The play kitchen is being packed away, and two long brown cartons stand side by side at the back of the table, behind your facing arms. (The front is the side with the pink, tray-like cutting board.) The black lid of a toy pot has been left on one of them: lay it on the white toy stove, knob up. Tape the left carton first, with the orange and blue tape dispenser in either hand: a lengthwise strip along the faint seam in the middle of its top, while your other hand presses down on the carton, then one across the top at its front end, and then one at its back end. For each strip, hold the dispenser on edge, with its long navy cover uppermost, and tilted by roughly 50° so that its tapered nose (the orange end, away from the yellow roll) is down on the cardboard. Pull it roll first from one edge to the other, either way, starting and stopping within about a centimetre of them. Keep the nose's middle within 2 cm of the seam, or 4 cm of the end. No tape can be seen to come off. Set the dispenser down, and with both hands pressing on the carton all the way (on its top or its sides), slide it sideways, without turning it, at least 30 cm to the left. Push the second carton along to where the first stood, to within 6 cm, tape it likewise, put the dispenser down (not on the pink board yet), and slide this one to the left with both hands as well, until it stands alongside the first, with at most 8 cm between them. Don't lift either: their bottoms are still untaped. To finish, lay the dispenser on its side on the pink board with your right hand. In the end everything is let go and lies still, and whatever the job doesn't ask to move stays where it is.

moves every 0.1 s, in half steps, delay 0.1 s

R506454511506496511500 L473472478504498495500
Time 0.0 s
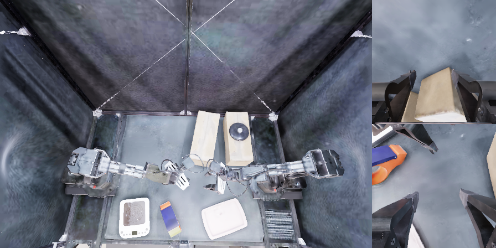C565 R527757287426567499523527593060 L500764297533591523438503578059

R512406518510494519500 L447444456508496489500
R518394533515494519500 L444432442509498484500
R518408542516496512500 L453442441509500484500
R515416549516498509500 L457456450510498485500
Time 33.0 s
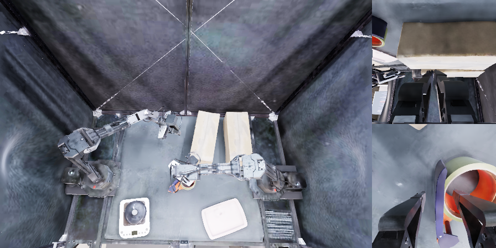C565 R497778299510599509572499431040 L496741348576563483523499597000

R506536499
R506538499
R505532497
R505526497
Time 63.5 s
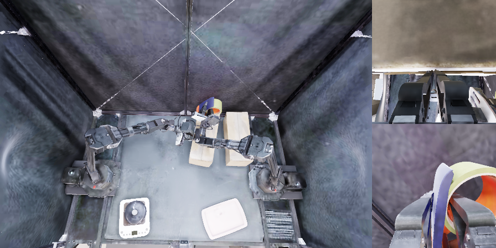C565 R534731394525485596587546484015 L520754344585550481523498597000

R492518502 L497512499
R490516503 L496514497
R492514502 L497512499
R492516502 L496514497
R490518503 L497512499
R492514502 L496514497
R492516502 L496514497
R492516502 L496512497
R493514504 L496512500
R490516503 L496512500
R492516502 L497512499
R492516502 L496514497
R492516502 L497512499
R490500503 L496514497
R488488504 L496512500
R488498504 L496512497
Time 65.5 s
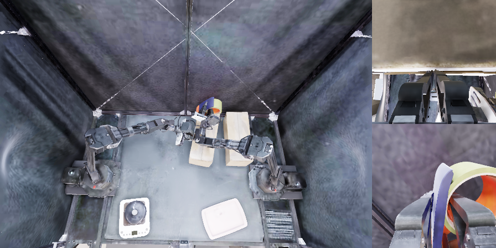C565 R534732394525485596587546484015 L520754344585550481523498597000

R558502489503510501490 L496514500
R576502484502512499490 L496512500
R586498483501514497490 L496514497
R591498483502514499490 L497512499
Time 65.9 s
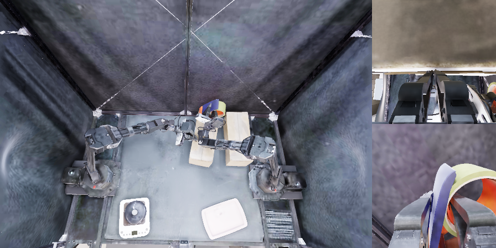C565 R543732390530484594586547481017 L520754344585550481523498597000

R594500481504514498490 L496514497
R596498485504510498490 L496514497
R595498487502506499490 L496514497
R586496490 L496514500
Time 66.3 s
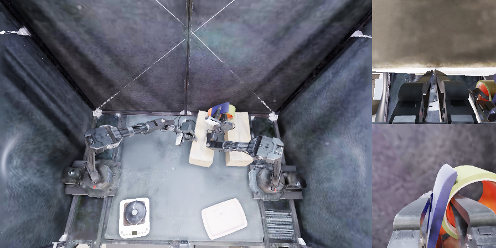C565 R558732386534482592586546478018 L520754344585550481523498597000

R579498492 L496512497
R561496495 L496512497
R548498497 L496514500
R530490500 L496512497
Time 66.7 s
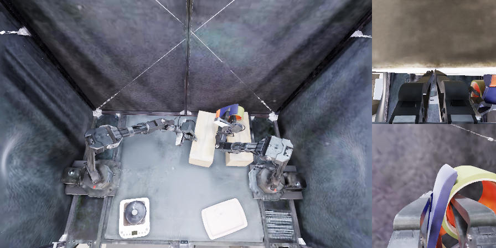C565 R568732385534482592586546477017 L520754344585550481523498597000

R516480500 L496512497
R506452503 L496512497
R503426501 L496514500
R491416482495496507490 L495514498
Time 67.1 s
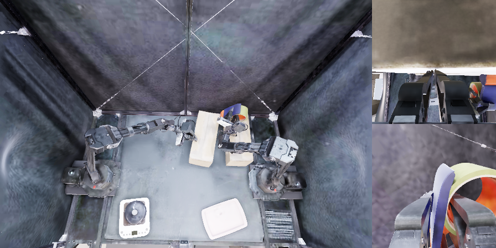C565 R571729384536485592587542474016 L520754344585550481523498597000

R476416463488492511490 L496514497
R466426457485490515490 L496514500
R457442446483482511490 L496514497
R454456436478476505490 L496514497
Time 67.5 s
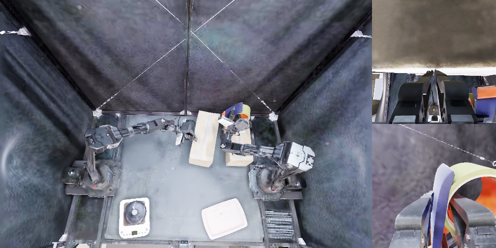C565 R568721377533497594587539470015 L520754344585550481523498597000

R462466450485480506490 L496514497
R461476448484478504490 L496486500
R463482443478474498490 L496464500
R457484432478468496490 L478462505502500508514
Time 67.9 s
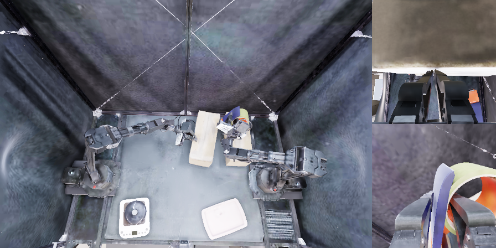C565 R563719367522512597592532475015 L519754344583552481523500597000

R453488430477464494490 L462462514504502512512
R457492432477464494490 L454470533508500514520
R460494433478464493490 L453480548508498514512
R458496434480464493490 L468492554508498514519
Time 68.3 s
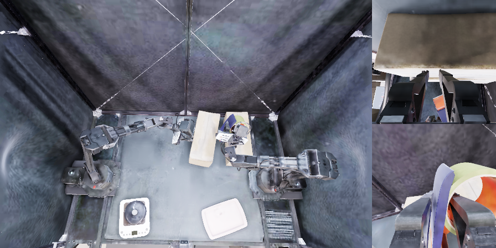C565 R556721354504528596597521490015 L511755346576562480524501597022

R461498435479464491490 L480494556509498513513
R459500436481464490490 L494510548509498513519
R459498436482464492490 L502526542508498514513
R456500435482464492490 L510536531507500517519
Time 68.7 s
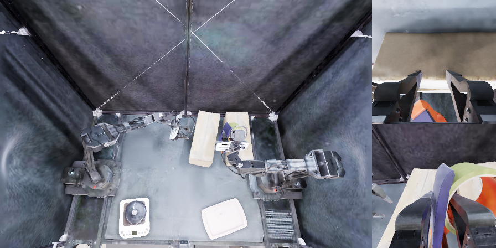C565 R551724342488543590599509509015 L508760353569570482524500597046

R457498437484464491490 L515536524507500517513
R455496438484464491490 L515516515505500509507
R454496436484462491490 L514494506
R454498436486462491490 L512480505
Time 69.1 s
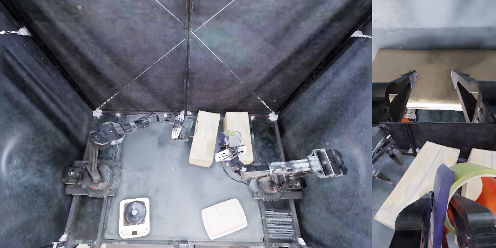C565 R546729331476556579595499530015 L508768356562577483524501597058

R453498434486464491490 L512476505
R452500435486464491490 L512476505503498494500
R452504435487464489490 L511478503
R452508435487462489490 L509478504
